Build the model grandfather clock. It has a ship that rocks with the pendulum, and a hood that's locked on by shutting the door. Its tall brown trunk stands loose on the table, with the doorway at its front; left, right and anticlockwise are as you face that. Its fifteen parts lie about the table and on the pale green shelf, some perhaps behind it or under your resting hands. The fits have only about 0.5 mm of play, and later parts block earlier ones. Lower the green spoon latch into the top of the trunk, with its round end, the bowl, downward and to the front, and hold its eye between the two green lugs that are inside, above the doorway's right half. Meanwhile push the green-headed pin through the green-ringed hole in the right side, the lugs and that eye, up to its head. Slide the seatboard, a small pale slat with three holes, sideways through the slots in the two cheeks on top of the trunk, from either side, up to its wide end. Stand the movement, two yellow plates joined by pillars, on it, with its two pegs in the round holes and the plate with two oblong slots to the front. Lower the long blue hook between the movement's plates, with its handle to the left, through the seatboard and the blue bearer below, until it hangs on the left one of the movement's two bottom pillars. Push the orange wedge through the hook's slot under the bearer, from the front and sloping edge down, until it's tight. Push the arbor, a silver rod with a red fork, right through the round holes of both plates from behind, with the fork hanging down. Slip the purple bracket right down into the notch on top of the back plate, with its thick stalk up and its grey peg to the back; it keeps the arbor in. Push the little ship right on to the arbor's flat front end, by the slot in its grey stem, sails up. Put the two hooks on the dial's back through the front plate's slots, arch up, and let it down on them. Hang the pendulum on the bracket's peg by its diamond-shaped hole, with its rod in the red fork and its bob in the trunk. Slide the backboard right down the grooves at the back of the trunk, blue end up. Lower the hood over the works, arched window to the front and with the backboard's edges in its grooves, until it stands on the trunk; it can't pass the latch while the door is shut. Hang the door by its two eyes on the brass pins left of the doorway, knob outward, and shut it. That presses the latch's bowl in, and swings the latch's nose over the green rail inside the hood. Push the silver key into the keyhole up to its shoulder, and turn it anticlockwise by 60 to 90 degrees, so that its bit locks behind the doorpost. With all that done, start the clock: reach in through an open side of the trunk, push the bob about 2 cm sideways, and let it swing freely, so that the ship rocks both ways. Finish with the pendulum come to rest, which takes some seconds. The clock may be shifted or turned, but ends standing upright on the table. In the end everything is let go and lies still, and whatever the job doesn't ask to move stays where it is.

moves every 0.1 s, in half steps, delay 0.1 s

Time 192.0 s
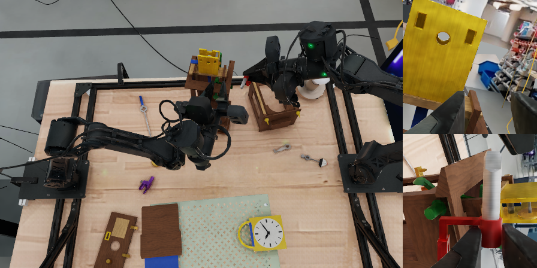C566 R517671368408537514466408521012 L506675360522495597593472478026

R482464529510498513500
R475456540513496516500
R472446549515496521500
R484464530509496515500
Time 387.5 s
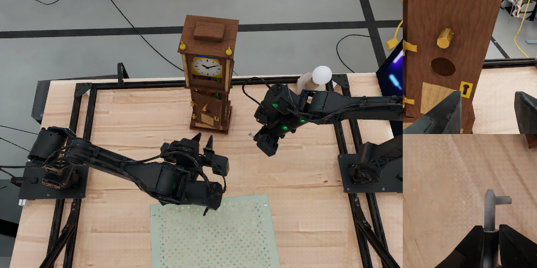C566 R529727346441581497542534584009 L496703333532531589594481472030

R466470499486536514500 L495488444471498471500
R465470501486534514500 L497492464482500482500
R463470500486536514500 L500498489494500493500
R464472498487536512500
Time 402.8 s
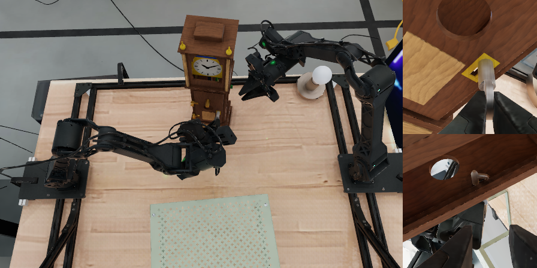C566 R520716375420526446541590482020 L506721356537534586580442488004

L500500500495500474500
L500500500495500474500
L500500500496500472500
L499500502496500472500
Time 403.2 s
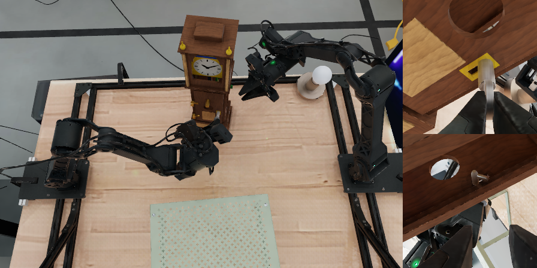C566 R520716375420526446541590482020 L506720356544529585566426491004

L500500500495500474500
L500498500495500474500
L500500500495500474500
L500502500495500474500
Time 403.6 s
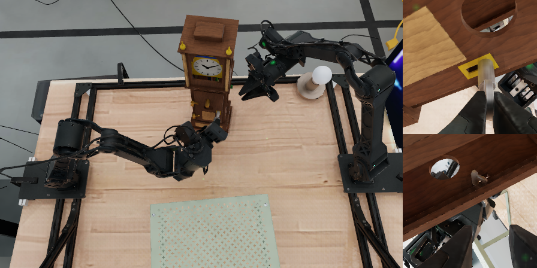C566 R520716375420526446541590482020 L506719356549523584552415494004

L500498500496500472500
L500498500496500472500
L498500499495500474500
L500500500497500486500
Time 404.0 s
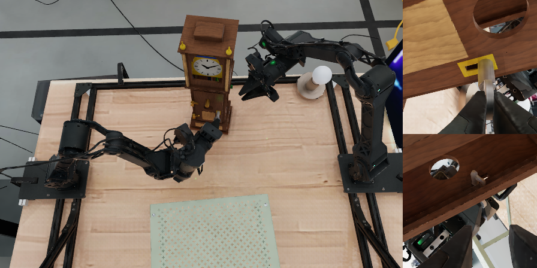C566 R520716375420526446541590482020 L506718356552516584535407496004

hold
hold
hold
L500502500500500500516
L500502500500500500516
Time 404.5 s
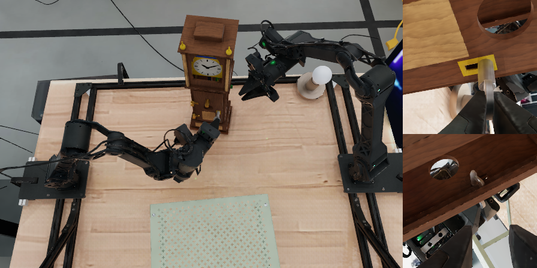C566 R520716375420526446541590482020 L506718356552515584533406497007

L500500500500500500512
hold
hold
hold
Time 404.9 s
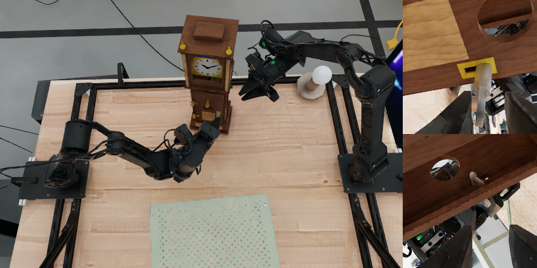C566 R520716375420526446541590482020 L506718357552515584533406497019

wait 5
R500490485516496498500 L487500478
R499482471531492493500 L476498458
R502476464538492492500 L460498449496506498500
R503476467539494494500 L449498456494512498500
R504480469536494495500 L452502500494522498494
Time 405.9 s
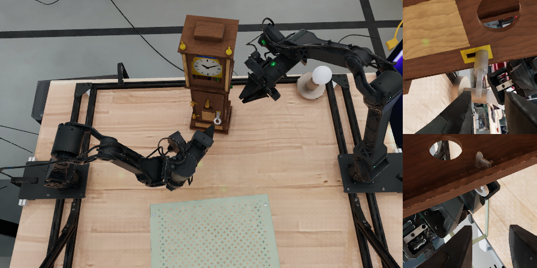C566 R520712370424539449545590502020 L500717349554516582533405497019

R502482473533494494500 L461504543495530496494
R504488480524496495500 L474502548495524496491
R503490482524496495500 L466502536495526496492
R503488477526494493500 L452500534495528496494
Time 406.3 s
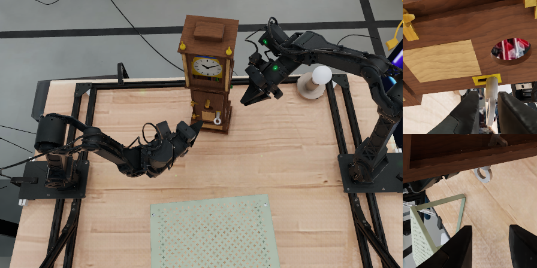C566 R521708365427553456547585524020 L491718355569518570530405496005

R499488480526496495500 L452502532494526498496
R501488477528496494500 L458502530495530496500
R502486473533494492500 L455502536494536493500
R502482468538492492500 L463496548496540490500
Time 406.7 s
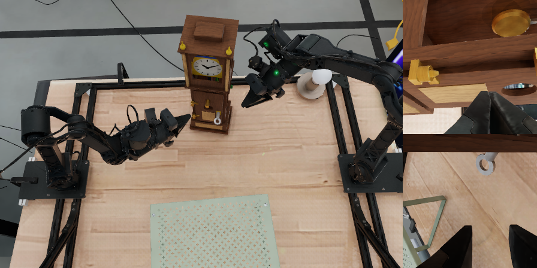C566 R521705360432564465549576543020 L481718362583518553525403495000

R501480470539492494500 L478494554498540488504
R503478471539494494500 L493488555497540486500
R505478472539494494500 L500482554497540486500
R507476473539494494500 L502478553494540487500
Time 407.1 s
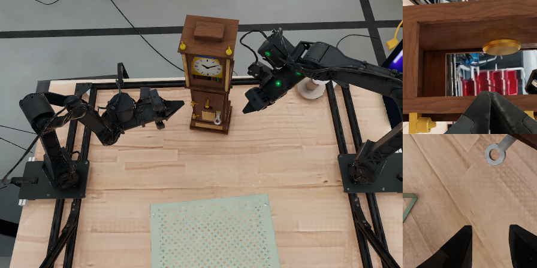C566 R522700354436575480549559565020 L478715372595511528514401493000

R507476473539494494500 L502480555494540487500
R506474474539494494500 L502488531497524492500
R507472477539494494500 L501496509499508497500
R508474475539494494500
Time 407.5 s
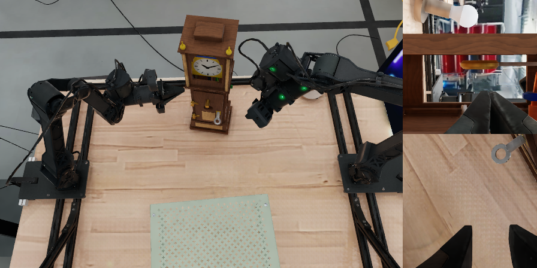C566 R523695349440580498546537581020 L478712378599505510506400495000

R508474475539494494500
R510474476540494492500
R510474476540496492500
R508472475539494494500
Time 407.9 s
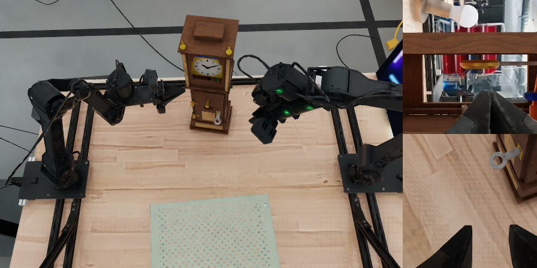C566 R524689343444581517543511590020 L478712379599505510506400495000

R505472476539494494500
R505470476539494494500
R505470476539494494500
R506468474538494496500
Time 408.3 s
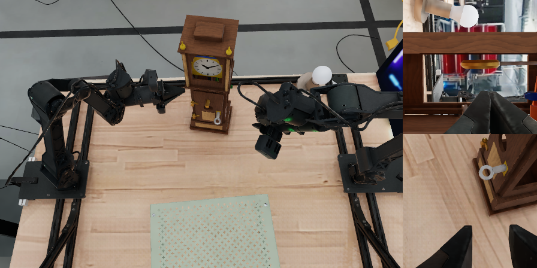C566 R525684339445576533538488592020 L478713379599505510506400495000

R507466473540494497500
R507464473540494497500
R509464473540494497500
R509464473538494496500
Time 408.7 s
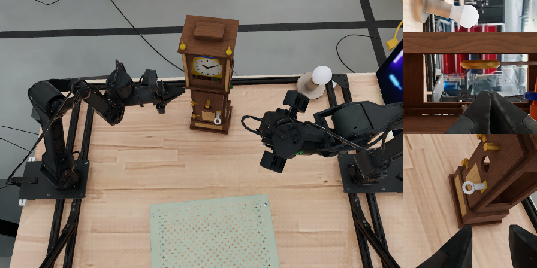C566 R526676332444564552532459585020 L478713379599505510506400495000

R509464473538494496500
R507466473541494495500
R507466473541494495500
R504468474536494495500
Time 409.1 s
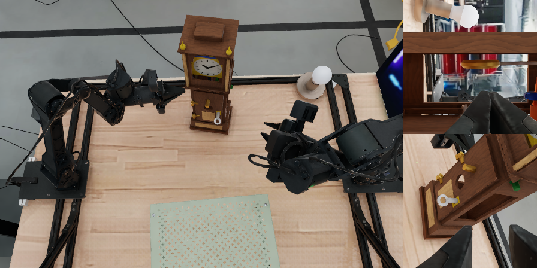C566 R528669326443549565526436572020 L478713379599505510506400495000

R503472476531494498500
R501480481524496499500
R502484484520496499500
R502486486515496500500
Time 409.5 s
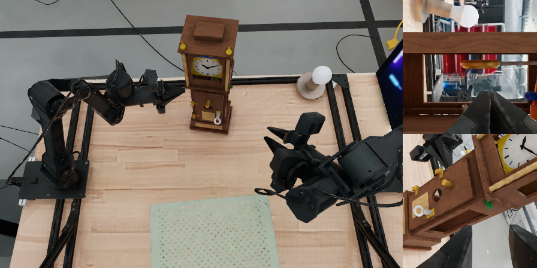C566 R528664322441538571523423560020 L478713379599505510506400495000

R501486487512496498500
R500490489509498499500
R499492491508498501500
R500492494508498501500
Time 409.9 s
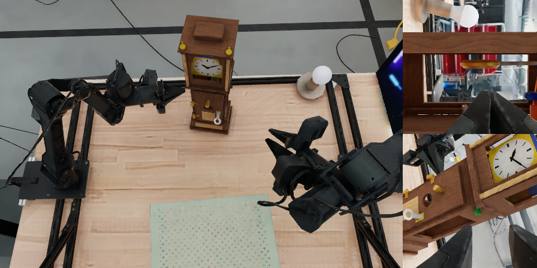C566 R528662319439533572522419555020 L478713379599505510506400495000

R500492494508498501500
R501492492507500499500
R500494494
hold
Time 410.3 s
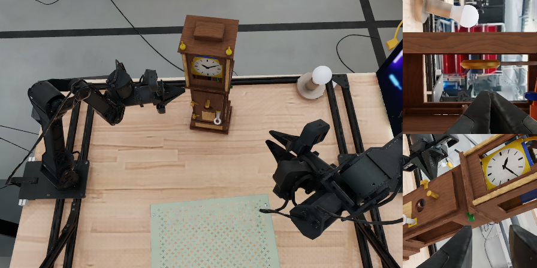C566 R528661318439530573521417551020 L478713379599505510506400495000

hold
hold
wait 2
L514498502
L530500501
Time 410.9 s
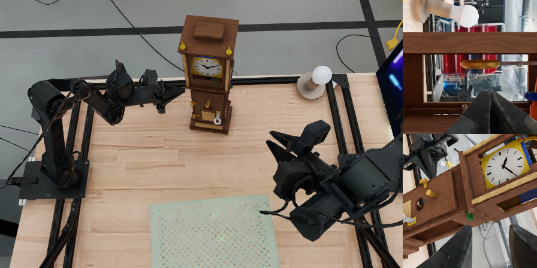C566 R528660318439530573521417551020 L478712379599505511506400495000

L540496503
L543498505
L543498505
L541498506
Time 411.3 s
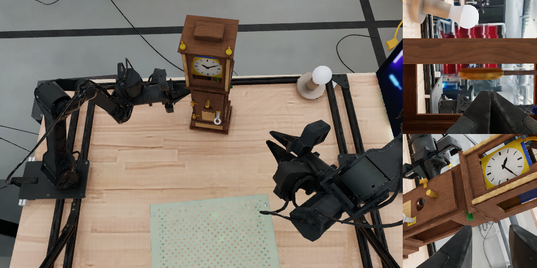C566 R528660318439530573521417551020 L487712379599506510506400495000

L533498505
L528498505
L523500501
L520498499
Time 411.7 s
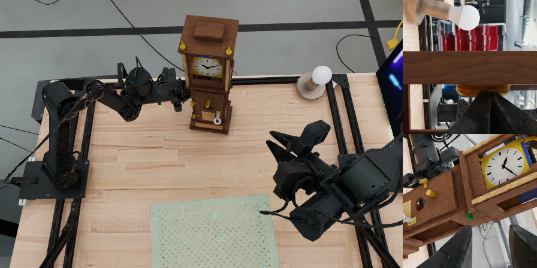C566 R528660318439530573521417551020 L492712380599506510506400495000

L519500495
L519500497
L519498497
L516500498
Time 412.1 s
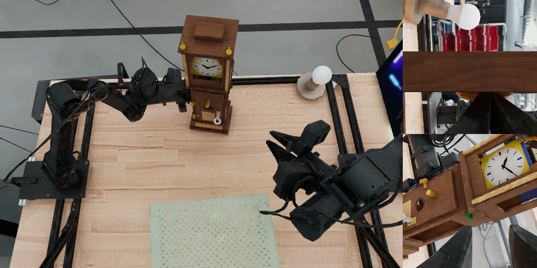C566 R528660318439530573521417551020 L496712379599506510507400495000

L516498498
L517498496
L509498499
hold
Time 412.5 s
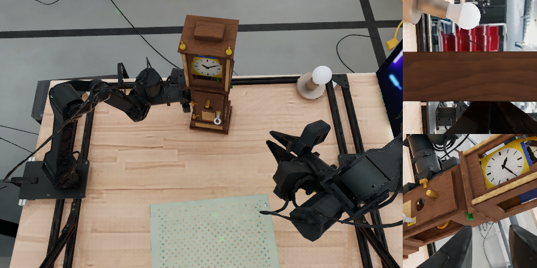C566 R528660318439530573521417551020 L500712379599506510507400495000

L469502502
L440502504
L425502504
L454500501
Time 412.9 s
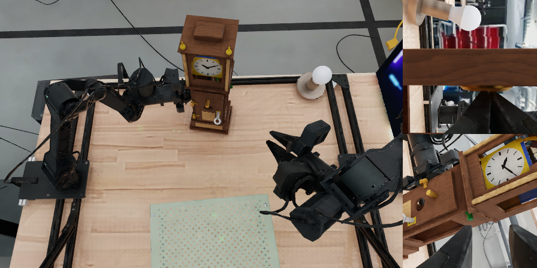C566 R528660318439530573521417551020 L490713380599506511507400495000

L454498496
L441498491
L428500490
L452498491
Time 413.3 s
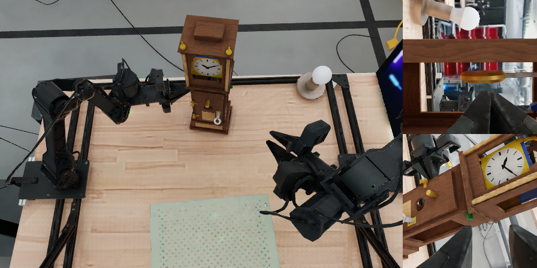C566 R528660318439530573521417551020 L479712379599506511506400494000

L461494495
L465490495
L465488495
L472492495
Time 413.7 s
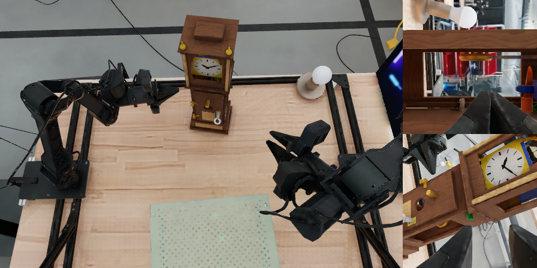C566 R528660318439530573521417551020 L472711378599505511506400494000

L478494495
L482496497
L486494498
L488496497
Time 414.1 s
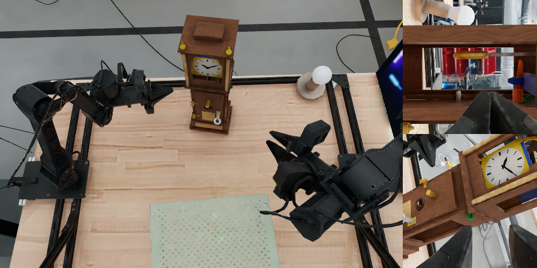C566 R528660318439530573521417551020 L468710377599505511506400494000

L490496498
L490496498
L489496500499500502500
L490496498
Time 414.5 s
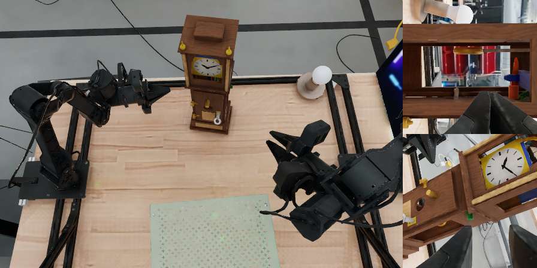C566 R528660318439530573521417551020 L466709377599505511506400495000

L494498498
hold
hold
hold
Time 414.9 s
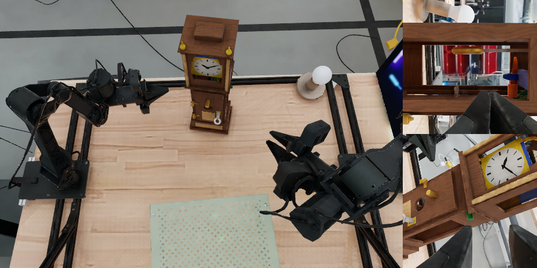C566 R528660318439530573521417551020 L465709377599506511507400495000

hold
hold
hold
hold
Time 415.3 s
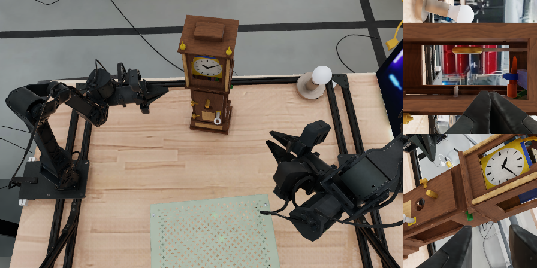C566 R528660318439530573521417551020 L465709377599506511507400495000

hold
hold
hold
hold
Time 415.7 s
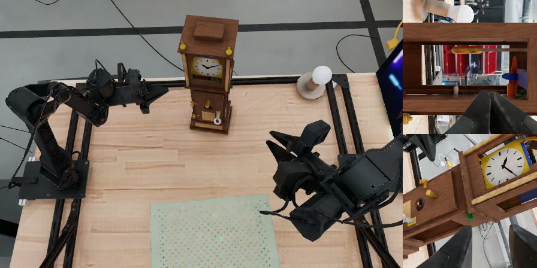C566 R528660318439530573521417551020 L465709377599506511507400495000

hold
hold
hold
hold
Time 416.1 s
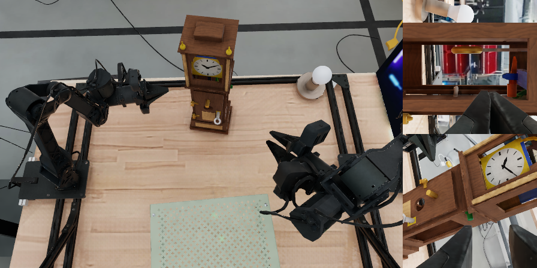C566 R528660318439530573521417551020 L465709377599506511507400495000

hold
hold
hold
hold
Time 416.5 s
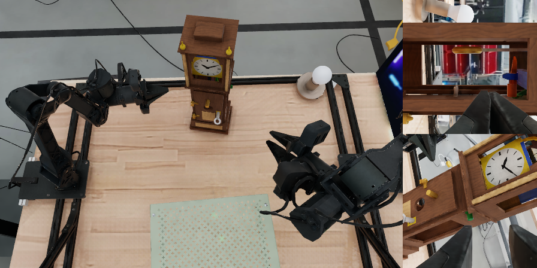C566 R528660318439530573521417551020 L465709377599506511507400495000

hold
hold
hold
hold
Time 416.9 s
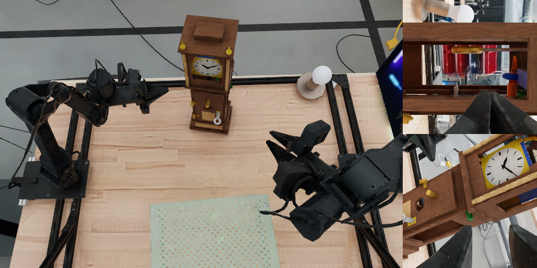C566 R528660318439530573521417551020 L465709377599506511507400495000

hold
hold
hold
hold
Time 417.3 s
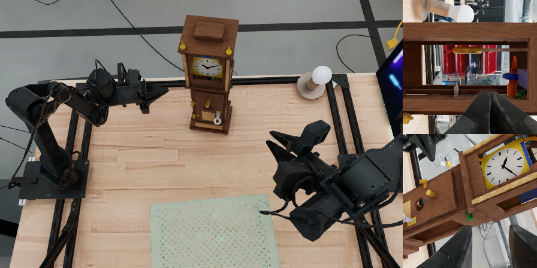C566 R528660318439530573521417551020 L465709377599506511507400495000

hold
hold
hold
hold
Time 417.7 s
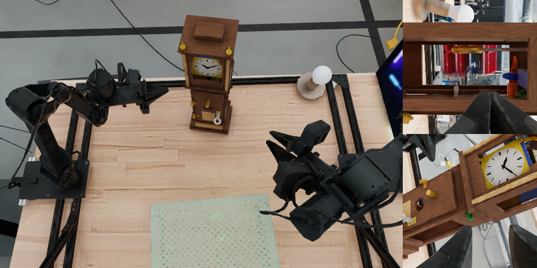C566 R528660318439530573521417551020 L465709377599506511507400495000

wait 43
L500500500500500500540
L500500500500500500540
L500500500502500501530
L500500500502500501510
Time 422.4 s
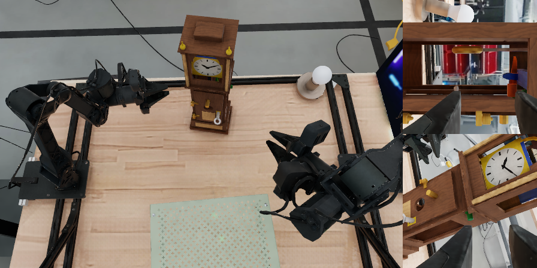C566 R528660318439530573521417551020 L465709377599506511507400495039

hold
hold
hold
hold
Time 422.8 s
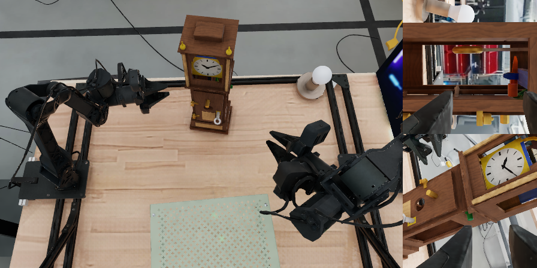C566 R528660318439530573521417551020 L465709377599506511507400495040

hold
hold
hold
hold
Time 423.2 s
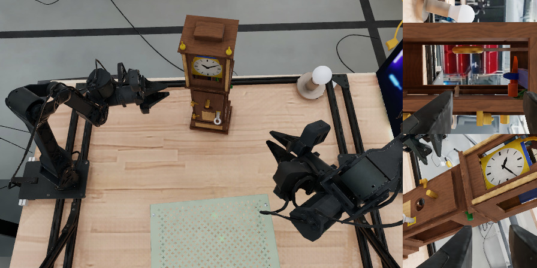C566 R528660318439530573521417551020 L465709377599506511507400494040

hold
hold
hold
hold
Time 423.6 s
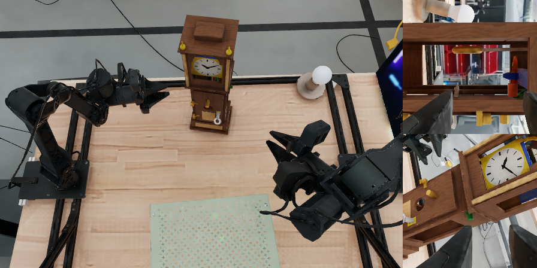C566 R528660318439530573521417551020 L465709377599506511507400494040

hold
hold
hold
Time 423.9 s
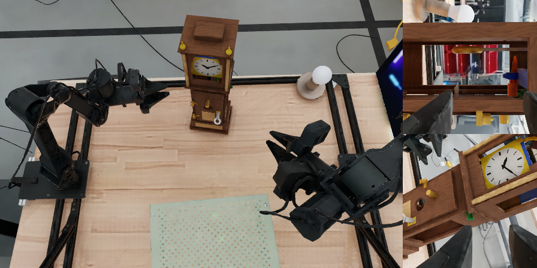C566 R528660318439530573521417551020 L465709377599506511507400494040

hold
hold
hold
hold
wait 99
done
